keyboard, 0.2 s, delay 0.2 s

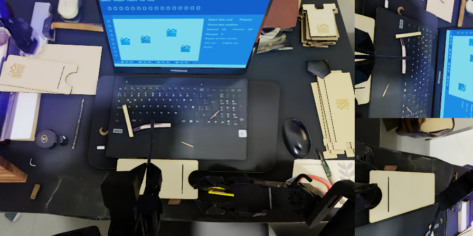R 13 681 -2, -78 63 3, 3 -1 100, 25. L -101 604 55, 0 74 67, 100 -2 2, 8. Camera 716, -5 96 27, 100 6 0

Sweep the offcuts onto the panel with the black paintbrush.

R> x6 L> r15 w12 k8 q1 x8
